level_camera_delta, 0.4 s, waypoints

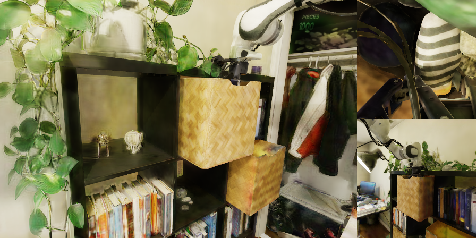R 233 56 760, -8 100 4, 40 -1 92, 45. Camera 646, 1 18 98, 100 -3 0

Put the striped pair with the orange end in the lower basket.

R515386499500507499459
